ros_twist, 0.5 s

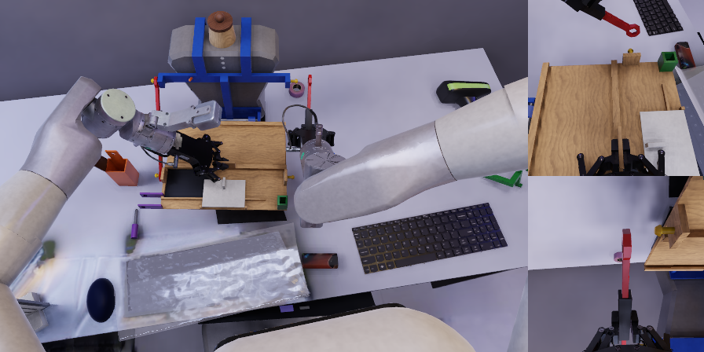R 472 -144 196, 72 -19 -67, 24 97 -1, 14. L 468 44 130, -19 -68 -71, -97 23 4, 5. Camera 124 29 848, 38 -9 -92, -22 -98 0

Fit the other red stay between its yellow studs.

right_twist: {linear: {x: 0.019, y: 0.016, z: -0.016}, angular: {x: 0.00, y: 0.02, z: -0.02}}
right_gripper: {position: 0.000}
left_twist: {linear: {x: 0.003, y: -0.002, z: 0.013}, angular: {x: 0.03, y: 0.08, z: 0.01}}
left_gripper: {position: 0.000}
